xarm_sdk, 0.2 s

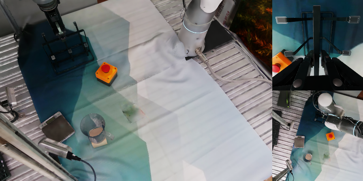R 580 -201 165, -4 0 -100, -2 -100 0, 13. Camera 642 560 998, -24 -40 -88, -88 47 3
arm.set_servo_cartesian([579.9, -200.5, 165.4, 179.8, 2.2, -1.0])
arm.set_gripper_position(117)

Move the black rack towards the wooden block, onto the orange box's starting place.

arm.set_servo_cartesian([589.0, -183.4, 228.3, 179.8, 0.2, -0.5])
arm.set_gripper_position(1)
